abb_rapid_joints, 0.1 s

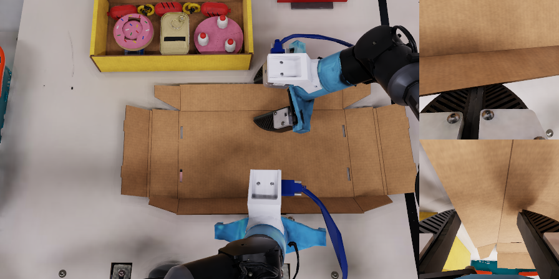R joints 1 118 -77 45 59 -114, 389 -125 169, 3 61 -79, -100 1 -3, 70. L joints -77 113 -79 18 44 -85, 161 -135 179, 29 -25 -92, -7 -97 24, 0. Camera 122 -29 834, 27 1 -96, 0 -100 -1
T_ROB_R: MoveAbsJ [1.3,118.1,-76.6,45.3,59.2,-114.4], vmax, fine, tool0;
T_ROB_R: g_MoveTo 69.8;
T_ROB_L: MoveAbsJ [-76.6,113.0,-78.6,18.0,43.5,-85.1], vmax, fine, tool0;
T_ROB_L: g_MoveTo 0.0;

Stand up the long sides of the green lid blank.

T_ROB_R: MoveAbsJ [1.4,115.1,-74.3,45.5,60.2,-114.8], vmax, fine, tool0;
T_ROB_R: g_MoveTo 69.6;
T_ROB_L: MoveAbsJ [-75.2,112.7,-79.5,17.9,45.3,-83.4], vmax, fine, tool0;
